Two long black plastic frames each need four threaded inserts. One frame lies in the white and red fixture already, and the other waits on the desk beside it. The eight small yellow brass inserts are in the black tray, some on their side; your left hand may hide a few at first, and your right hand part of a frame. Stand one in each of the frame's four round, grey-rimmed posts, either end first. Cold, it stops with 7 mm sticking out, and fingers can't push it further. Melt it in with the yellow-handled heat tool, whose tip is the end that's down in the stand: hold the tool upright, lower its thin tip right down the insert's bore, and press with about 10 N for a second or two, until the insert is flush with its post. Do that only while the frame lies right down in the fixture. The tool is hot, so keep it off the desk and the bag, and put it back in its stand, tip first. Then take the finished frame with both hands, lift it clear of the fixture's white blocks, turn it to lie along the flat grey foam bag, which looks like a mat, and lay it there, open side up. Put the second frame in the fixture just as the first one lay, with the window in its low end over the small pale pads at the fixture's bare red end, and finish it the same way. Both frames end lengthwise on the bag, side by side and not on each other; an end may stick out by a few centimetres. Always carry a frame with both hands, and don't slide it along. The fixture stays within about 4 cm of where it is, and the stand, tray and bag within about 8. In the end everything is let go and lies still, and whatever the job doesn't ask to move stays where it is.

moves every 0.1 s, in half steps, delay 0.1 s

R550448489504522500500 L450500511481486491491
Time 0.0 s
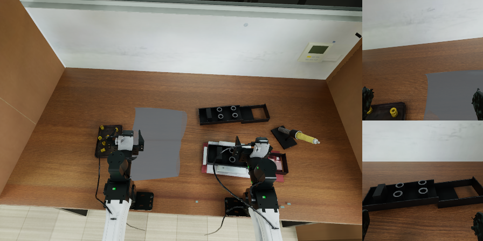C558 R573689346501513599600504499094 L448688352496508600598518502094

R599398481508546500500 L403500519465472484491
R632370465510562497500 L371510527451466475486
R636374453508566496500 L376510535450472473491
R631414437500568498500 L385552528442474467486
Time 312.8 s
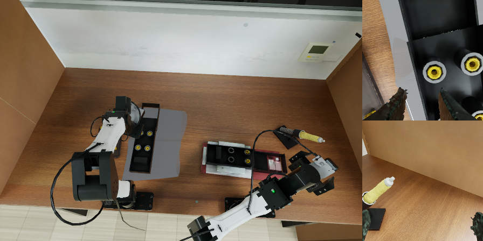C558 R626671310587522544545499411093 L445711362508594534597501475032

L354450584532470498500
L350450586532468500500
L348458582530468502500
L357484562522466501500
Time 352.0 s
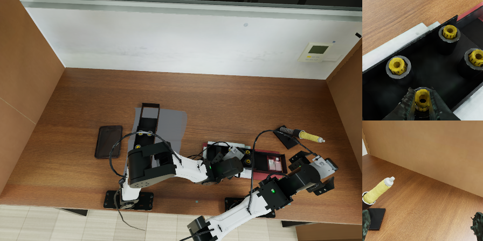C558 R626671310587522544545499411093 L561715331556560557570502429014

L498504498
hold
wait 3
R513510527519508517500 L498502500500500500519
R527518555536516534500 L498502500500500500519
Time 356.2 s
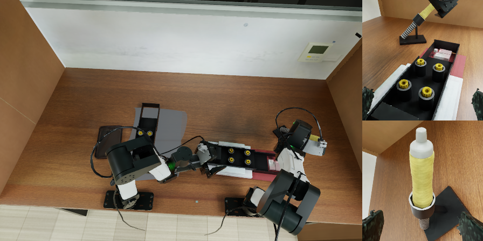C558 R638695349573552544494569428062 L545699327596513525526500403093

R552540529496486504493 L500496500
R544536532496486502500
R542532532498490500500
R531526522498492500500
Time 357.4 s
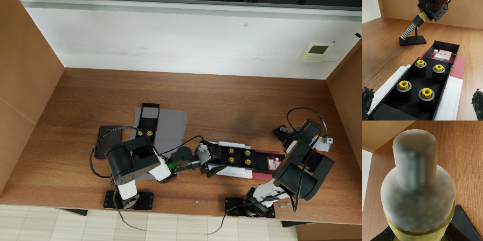C558 R649704357569555548497568427026 L545698327596512525526500403093

R504498498500500498475
hold
hold
hold
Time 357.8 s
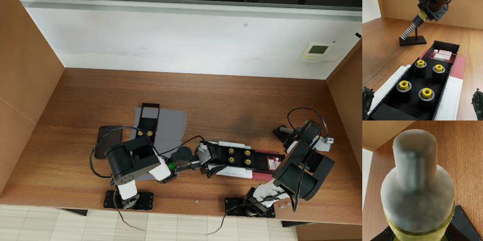C558 R649704357568555548497568427026 L545698327596512525526500403093

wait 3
R512472499504502496490
R520442503505502490490
R524436495505500490490
R523434487505502490490
R521432481506500492490
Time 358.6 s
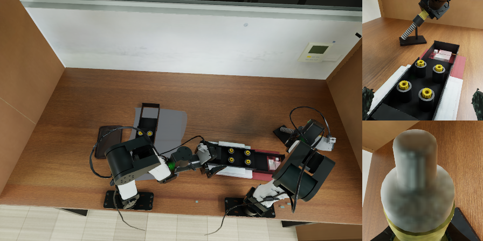C558 R651701355569555547498567426026 L545698327596512525526500403093

R519432481506500492490
R519432481508500492490
R517434481508498492490
R517434479506498494490
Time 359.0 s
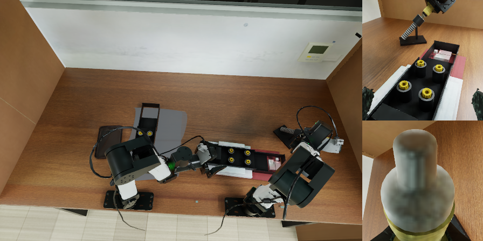C558 R653697351570555546497567425026 L545698327596512525526500403093

R517432479506498494490
R517432479506498492490
R515432479506496492490
R515432477506496494490
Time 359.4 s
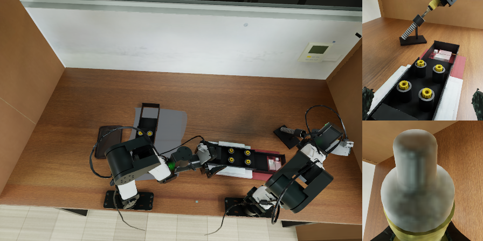C558 R657691345571554545497566425026 L545698327596512525526500403093

R515430477506494494490
R515428473506494494490
R515426471506494494490
R506442470504492498490
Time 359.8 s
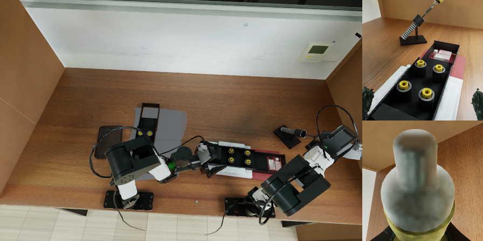C558 R661684339572554543495566425026 L545698327596512525526500403093

R500458468502490502490
R493472482502490502490
R490472501504488500490
R489470515506488496490
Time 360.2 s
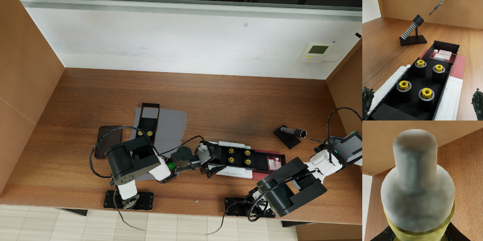C558 R662683333571557542493565424026 L545698327596512525526500403093

R489470513506490496490
R491472511506492496490
R491472511506494496490
R492476508504496496490
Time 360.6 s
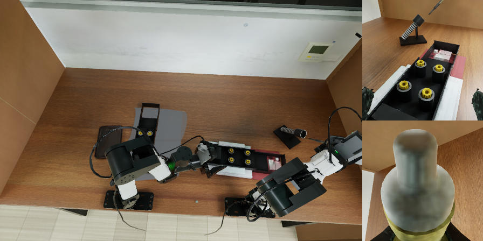C558 R662681334570556545496566425026 L545698327596512525526500403093

R494484506
R496496504
R498502504
hold
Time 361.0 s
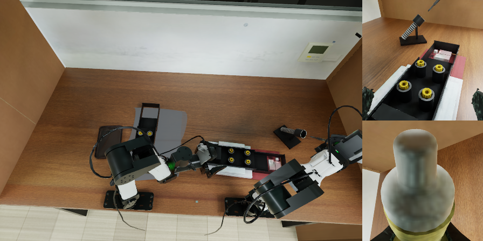C558 R661679334570554546497567426026 L545698327596512525526500403093

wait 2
R470498504499482490490
R440496507497462478490
R412498509494446468490
R398514511490440466490
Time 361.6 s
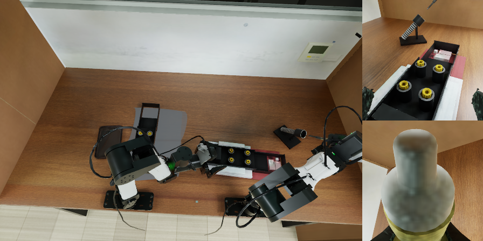C558 R655674335569546556515567427026 L545698327596512525526500403093

R398522511488438467490
R398524511488436467490
R399520513488434467490
R397518515488434465490
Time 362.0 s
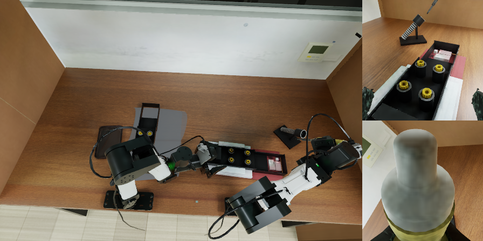C558 R640673336557536574549558435026 L545698327596512525526500403093

R395520516490432464490
R393524514488432467490
R393520514490432464490
R395508516492432460490
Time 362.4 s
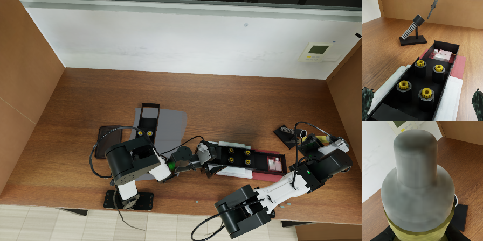C558 R625670339537530588578542453026 L545698327596512525526500403093

R395504514494432458490
R396500511494432458490
R396492511496432454490
R399478513499432450490
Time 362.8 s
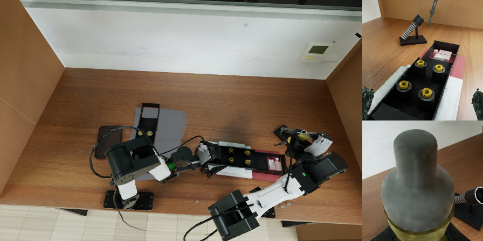C558 R609671339513530594594526479026 L545698327596512525526500403093

R397474515503430448490
R397480513503430448490
R396502509500432454490
R398520507498434460490
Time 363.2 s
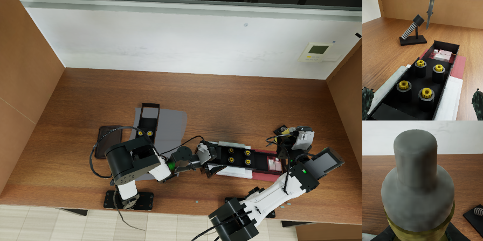C558 R593668341487533594599504513026 L545698327596512525526500403093

R410528505500444466490
R424526504500452470490
R440536499501470482490
R450550495499486490490
